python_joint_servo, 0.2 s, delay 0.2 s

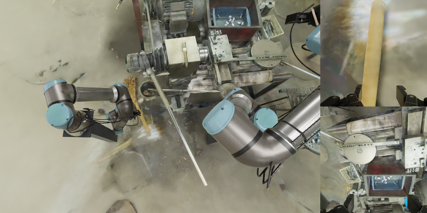R joints 44 -128 109 -95 -70 -41, 373 -554 1235, 51 -2 -86, 1 100 -2, 88. L joints 24 48 65 -223 -99 -96, 208 250 78, -1 -37 -93, -48 82 -32, 60. Camera -184 -7 1885, 27 2 -96, 3 -100 -1
right.servo_j([0.774, -2.228, 1.910, -1.657, -1.214, -0.715])
right.gripper.move(0.088)
left.servo_j([0.414, 0.845, 1.141, -3.900, -1.734, -1.675])
left.gripper.move(0.060)

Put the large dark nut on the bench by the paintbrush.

left.servo_j([0.830, 0.632, 1.385, -3.699, -1.540, -1.480])
